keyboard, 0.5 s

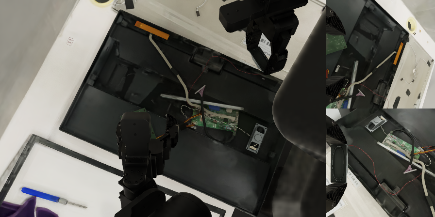R 228 890 281, -1 94 -35, -38 32 87, 70. L -29 871 135, 7 74 67, 100 -8 -1, 74. Camera 980, 0 98 18, 100 0 0

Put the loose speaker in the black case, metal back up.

R> a42 r16 s28 k19 e8 l1 x41 L> d24 r25 s8 i18 e9 l2 x8
